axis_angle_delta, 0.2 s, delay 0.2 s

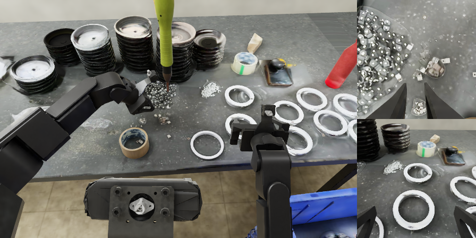R 449 -231 132, 94 -1 -33, 0 -100 3, 99. L 569 81 56, 29 -51 -81, -87 -48 -1, 22. Camera 22 -28 665, 63 1 -78, 3 -100 0

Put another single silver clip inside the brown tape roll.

left position: 0.2 -1.2 -3.4; rotation: 0.40 0.56 -0.73 1.2; gripper: 2.2
